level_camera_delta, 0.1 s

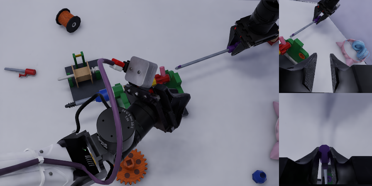R 303 633 488, 4 99 11, 38 8 -92, 18. L 105 505 269, 64 3 76, 67 -50 -55, 25. Camera 706, 5 88 47, 100 -5 0

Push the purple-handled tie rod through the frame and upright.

R503525482489502502482 L500500500500500500499
